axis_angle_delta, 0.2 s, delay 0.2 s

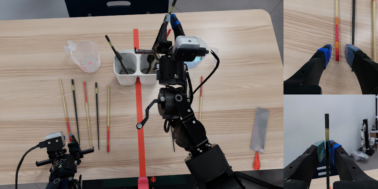R 450 -77 315, 97 -3 22, 2 -98 -21, 5. L 221 235 29, 75 16 -64, 20 -98 0, 21. Camera 140 7 754, 28 -2 -96, -5 -100 1

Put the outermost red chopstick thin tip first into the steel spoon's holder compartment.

right position: -0.5 0.4 -5.5; rotation: 0.74 0.58 0.35 1.1; gripper: 0.0
left position: -0.3 0.2 -1.9; rotation: 0.03 0.05 1.00 0.5; gripper: 2.2
